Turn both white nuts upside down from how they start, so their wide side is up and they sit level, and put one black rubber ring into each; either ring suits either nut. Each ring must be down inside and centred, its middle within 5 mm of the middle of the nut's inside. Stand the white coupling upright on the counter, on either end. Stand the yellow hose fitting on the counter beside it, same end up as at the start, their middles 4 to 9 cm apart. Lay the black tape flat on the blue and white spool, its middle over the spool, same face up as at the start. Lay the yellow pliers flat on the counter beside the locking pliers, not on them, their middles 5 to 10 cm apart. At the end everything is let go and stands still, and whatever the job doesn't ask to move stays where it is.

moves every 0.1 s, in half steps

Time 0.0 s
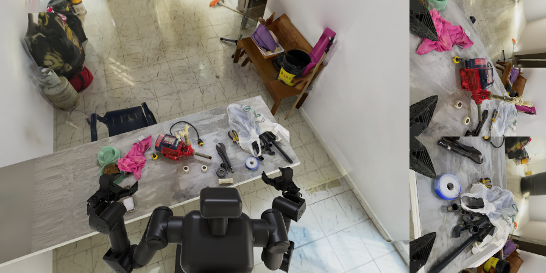C561 R591801368479557579597501524095e578793250 L400770346534558574591501458095e409781249

L530516508499508501493
L559530515497516500493
L588544522494524500484
L602554526494528500487e501496490
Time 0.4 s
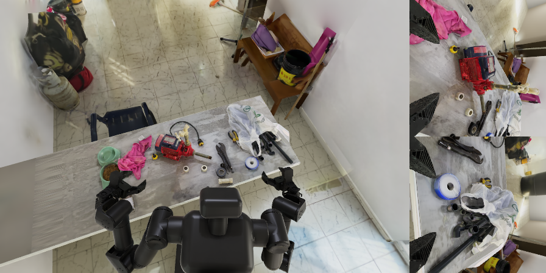C561 R591801368479557579597501524095e578793250 L413776350542560568585501447086e410782250

L612558527494530500481e495494490
L608558523493528502486
L612556524493526502483
L612554524493524502489
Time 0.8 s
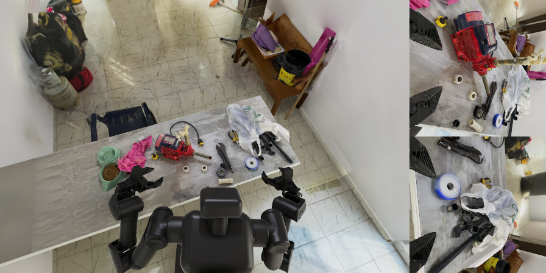C561 R591801368479557579597501524095e578793250 L434788356553563557574499433067e409782251

L612552527496522502488
L612552527496520502492
L612552527497516500492
L611550529499512501495
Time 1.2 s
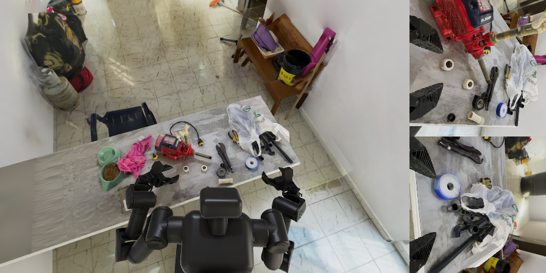C561 R591801368479557579597501524095e578793250 L456799362558565550566499425057e409784259

L614552528499508501500
L614550528499508501500
L612548527499508501500
L611546529499506501500
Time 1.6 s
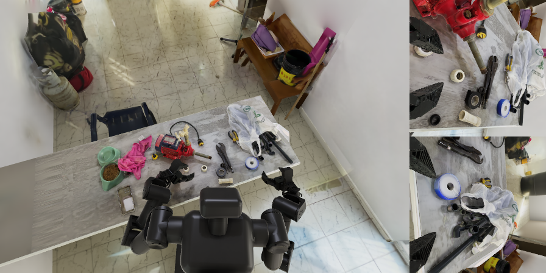C561 R591801368479557579597501524095e578793250 L478809369558567547563500423056e414789270

L591536521
L569526516500504500500
L533512511
L511502502
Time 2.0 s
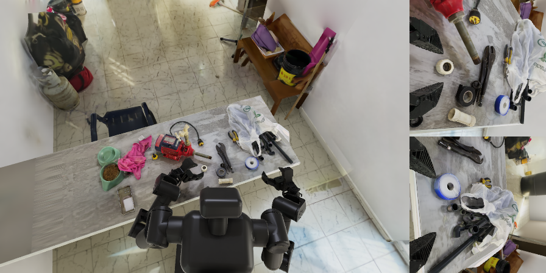C561 R591801368479557579597501524095e578793250 L489814371559567546562499421056e419792277

L500500503
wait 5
L508520509
L518542519
L524548516
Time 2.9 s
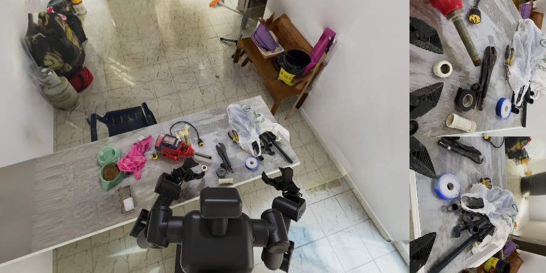C561 R591801368479557579597501524095e578793250 L491819374558567546562500422056e421793277

L522544514
L519536512
L516532512
L510518506500500500469
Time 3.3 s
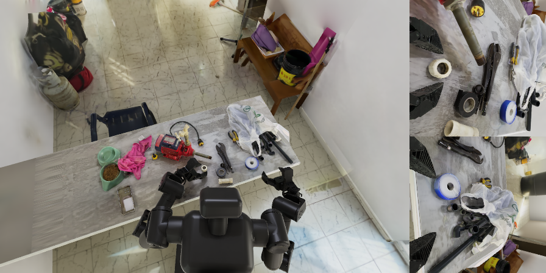C561 R591801368479557579597501524095e578793250 L495826376558567546562500422053e424794277

L503506500500500500469
L500500500500500500476
L500500500500500500489
L500500500500500500489
L500500500500500500489
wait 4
L501476499512512508490
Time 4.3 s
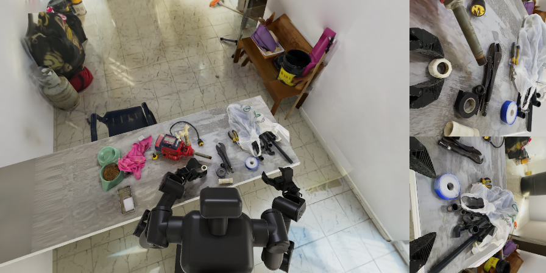C561 R591801368479557579597501524095e578793250 L495826376558567546561501421037e422793277

L501454499522524517490
L501462496543546533490
L502482494558564543490
L499502486560568550490
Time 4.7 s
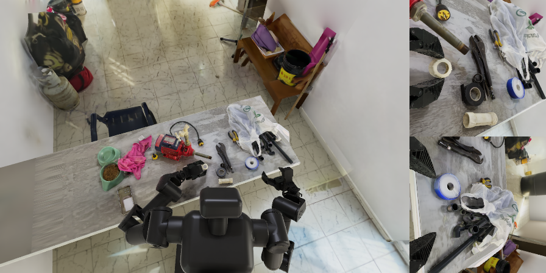C561 R591801368479557579597501524095e578793250 L496819376559565548525542413037e405783281

L496504489560568550490
L499504486560568547490
L496504489561568546490
L496506486559570545490
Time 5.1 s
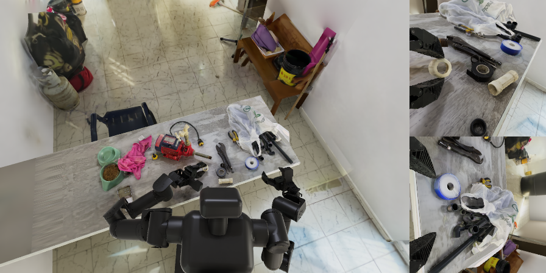C561 R591801368479557579597501524095e578793250 L497818374562563547466576445037e391768287

L495504488558570543490
L495504488558570540490
L498502487558570538490
L496504486553572536490
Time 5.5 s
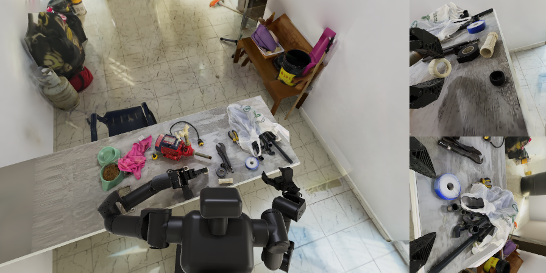C561 R591801368479557579597501524095e578793250 L498819369568562539430571508037e387760293

L498500485552574535490
L496498489553572534490
L500498484552574532490
L506496481550574531490
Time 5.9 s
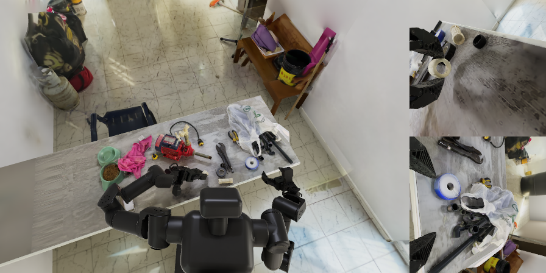C561 R591801368479557579597501524095e578793250 L497820365570567525439538569037e388757301

L509494481551574529490
L510496477546568527490
L510500477540562524490
L508516485522536514490
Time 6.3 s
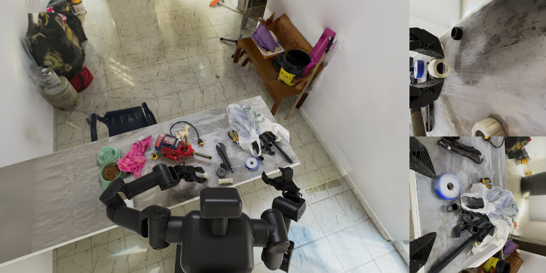C561 R591801368479557579597501524095e578793250 L498821362566574516474502597037e389755306

L505530491506512505490
L502524494501504501516
L501510496500502500516
L500502497500500500513
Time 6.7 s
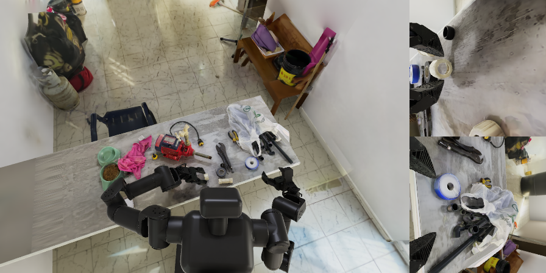C561 R591801368479557579597501524095e578793250 L499824361565574515478500597048e390756306

L499500499500500500506
hold
hold
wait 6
L480472498500496500500
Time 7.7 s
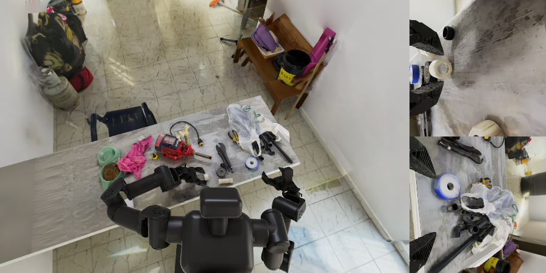C561 R591801368479557579597501524095e578793250 L498823360565574515477500597051e389754305

L460444497500494500500
L418456523503468500500
L388480542505444497500
L372502539503438497500
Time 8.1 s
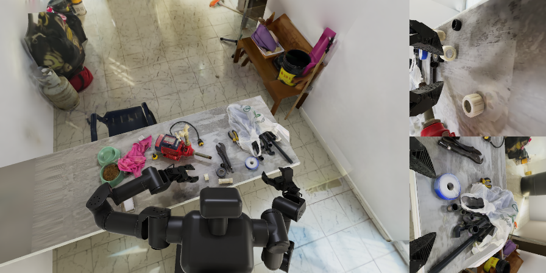C561 R591801368479557579597501524095e578793250 L481815366561572535451499587051e380742295

L373508535500440497500
L398508525499452499500
L420508518500462500500
L459506510500482500500
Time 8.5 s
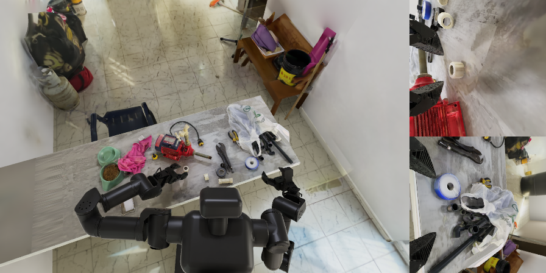C561 R591801368479557579597501524095e578793250 L463816372548570553426500568051e376730287

L489508498
hold
hold
hold
L506524511500498500506
